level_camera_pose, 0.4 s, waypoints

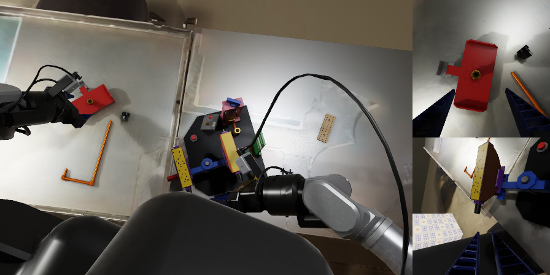R 23 806 44, -80 60 6, 57 72 40, 22. L -397 925 338, 30 87 39, 71 7 -70, 85. Camera 973, 0 97 25, 100 0 0
R506701261420560506557572540022 L401731334530587539571507430085

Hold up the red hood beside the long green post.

R506702261420560507557571541022 L393735333532589533555511417086
